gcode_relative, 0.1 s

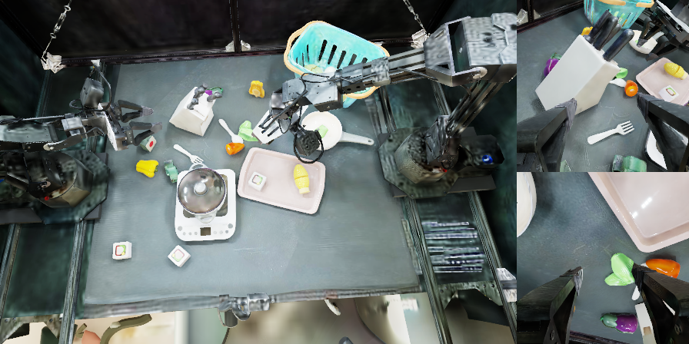R 100 -78 68, 14 12 -98, -62 78 1, 51. L 115 216 144, 36 -87 -34, -83 -47 31, 62. Camera -300 -20 808, 36 -2 -93, -7 -100 -1

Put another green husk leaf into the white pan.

T1 G91 G1 X5.5 Y10.9 Z-6.2 A0.3 B-0.9 C5.0 S51.7
